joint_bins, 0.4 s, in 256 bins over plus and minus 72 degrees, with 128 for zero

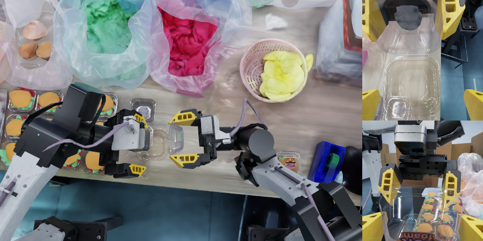R joints 32 97 38 79 -62 19, 242 12 255, -8 98 17, 100 9 -3, 72. L joints -24 79 75 -64 44 55, 225 87 243, -2 -74 -67, -100 -2 6, 90. Camera 107 -8 953, 25 1 -97, 3 -100 0

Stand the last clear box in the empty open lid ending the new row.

128 128 128 128 128 128 190 121 130 121 139 121 122 245
